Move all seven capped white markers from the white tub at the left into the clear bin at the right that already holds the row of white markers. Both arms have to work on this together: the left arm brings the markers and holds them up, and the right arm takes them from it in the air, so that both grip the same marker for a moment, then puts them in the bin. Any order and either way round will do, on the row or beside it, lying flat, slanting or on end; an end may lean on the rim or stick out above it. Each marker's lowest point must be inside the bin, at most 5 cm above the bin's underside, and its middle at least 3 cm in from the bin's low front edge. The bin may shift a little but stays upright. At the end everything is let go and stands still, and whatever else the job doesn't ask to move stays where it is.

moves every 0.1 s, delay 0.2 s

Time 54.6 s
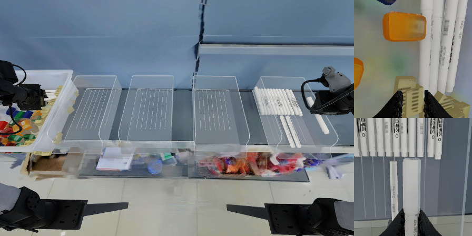C561 R616609319510596525599490498013 L350632346475585546495452587022

R505510494498499498490 L489498508502497503500
R504507494498499498490 L490498506501498502500
R503503497 L494499504
R502500499 L496499502
hold
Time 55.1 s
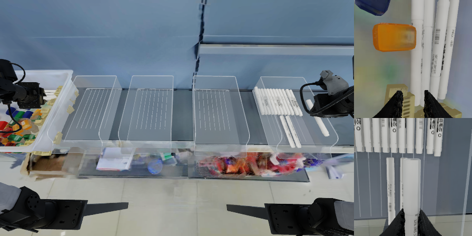C561 R617611317512596524599488500013 L347631348472584547494450586022

hold
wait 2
R501509500 L496504502
R503518500 L492508505
R504531501 L491511506
R505537503 L492511507500502500500
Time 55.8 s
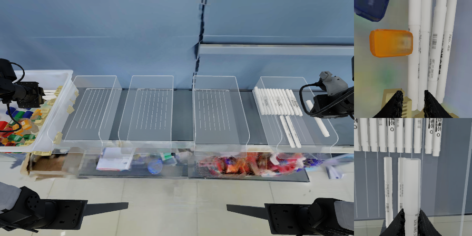C561 R617614317512597523599488500013 L346632349471584546494450586022

R506542506 L496508506
R507546508 L499505507501503501500
R506541510 L500504507501504500500
R505535511503500500490 L501504506501504500500
R503524512504500501490 L501504506501504500500
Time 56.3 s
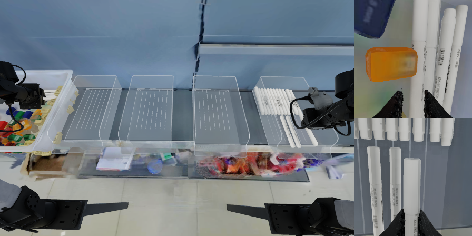C561 R619629314513597521599487499013 L343636350471584545492450587022

R502517511504499501490 L502504504501503500500
R501510509503499501490 L503502504500503500500
R499507506 L503502503500503500500
R497505504 L503501502500503500500
R496506502 L504502501500503500500
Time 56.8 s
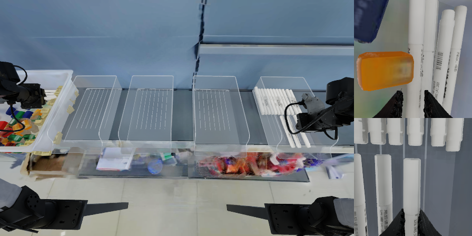C561 R621636316514596524599486498013 L342637351470583546493450586022

R496506501 L504502501500503499500
R496506500 L504502501499503499500
R496505500 L504502500499503499500
R497503500 L504502500
R497501500 L504501500
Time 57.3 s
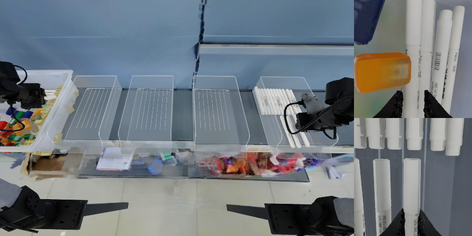C561 R621637317514596524599486499013 L342637352470583547494450586022

R497501501 L503501500
R498501500 L503501500
L502501499
L501501499
L501501499
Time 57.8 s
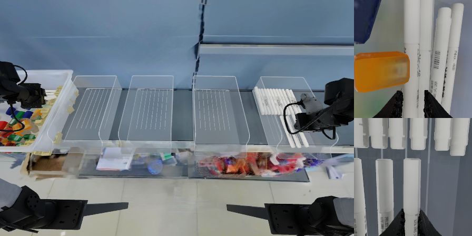C561 R621637317513596524599487499013 L342637352471583547495450586022

L501501499
L501501498
L500501498
L500501498
L500501498
L500501498
L500501498
hold
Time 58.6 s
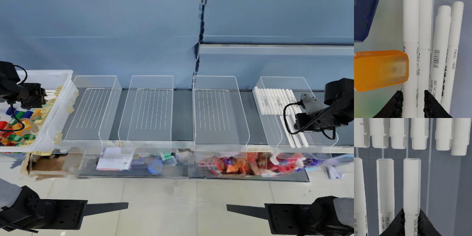C561 R621638317512596524599487499013 L342637352471583547495450586022

L501501499
L501501499
hold
R500499500500500500514 L500503499500500500494
R500499500500500500508 L500504499500500500494
R500499500500500500506 L500505499
L501504500
L501504500500500500491
L501504500500500500491
L500504499
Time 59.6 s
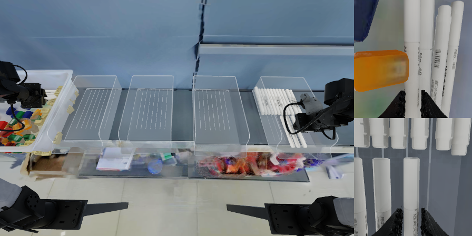C561 R621638317512596524599487499021 L342637352471583547495450586015

L500504499
L500504500
R500494500 L499498500500500500504
R500488500 L498492499
R498475500 L498477498
R497461501 L497461497
R493440502 L502440491
